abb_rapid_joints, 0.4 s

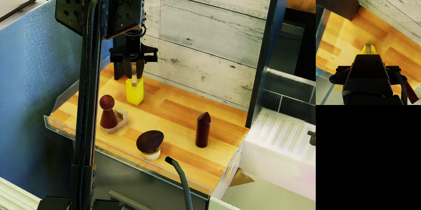R joints 26 43 -22 2 68 -8, 394 191 84, -1 0 -100, 54 -84 -1, 10. Camera -192 -222 604, 65 39 -65, 52 -86 0
MoveAbsJ [25.8,42.7,-21.7,1.8,67.7,-7.9], vmax, fine, tool0;
g_MoveTo 9.7;

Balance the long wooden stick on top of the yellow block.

MoveAbsJ [25.9,42.1,-19.1,1.7,64.6,-7.9], vmax, fine, tool0;
g_MoveTo 0.0;
